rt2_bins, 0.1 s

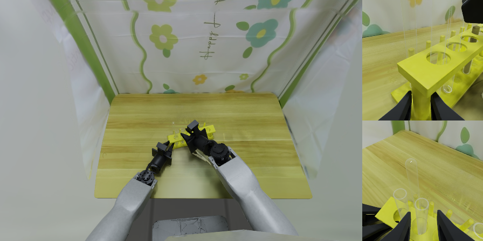R 515 11 131, 70 57 -43, 62 -79 -3, 29. L 503 79 50, 83 -53 -20, -54 -84 0, 21. Base. Head -5 60. Camera 163 54 866, 49 -4 -87, -8 -100 0

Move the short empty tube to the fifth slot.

0 130 129 128 128 128 128 169 128 128 128 128 128 128 217 128 128 128 128 128
